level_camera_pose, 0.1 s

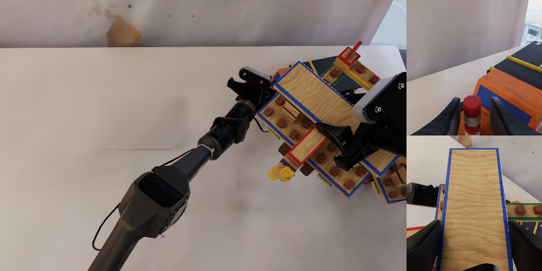R 220 482 303, -49 57 66, 72 -16 67, 63. L 172 749 576, 51 25 82, 85 1 -53, 28. Camera 845, 0 88 48, 100 0 0
R555620326451557566572484567063 L543687394551525582585501447028

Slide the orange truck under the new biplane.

R555620326451557566572484567023 L543687394551526582585501447000
